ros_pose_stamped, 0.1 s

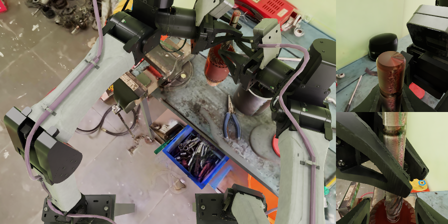R 333 -186 366, 72 67 -16, 68 -73 -2, 46. L 346 -187 405, -2 -98 -19, -100 2 2, 15. Camera 9 -47 816, 36 1 -93, -1 -100 -1
right_pose: {position: {x: 0.3334, y: -0.1864, z: 0.3655}, orientation: {x: -0.712, y: -0.272, z: -0.601, w: 0.242}}
right_gripper: {position: 0.0456}
left_pose: {position: {x: 0.3461, y: -0.1866, z: 0.4052}, orientation: {x: 0.546, y: -0.547, z: 0.438, w: 0.459}}
left_gripper: {position: 0.0152}

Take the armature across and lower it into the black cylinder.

right_pose: {position: {x: 0.3488, y: -0.1742, z: 0.3622}, orientation: {x: -0.713, y: -0.267, z: -0.604, w: 0.236}}
right_gripper: {position: 0.0445}
left_pose: {position: {x: 0.3510, y: -0.1895, z: 0.4329}, orientation: {x: 0.499, y: -0.553, z: 0.497, w: 0.446}}
left_gripper: {position: 0.0000}
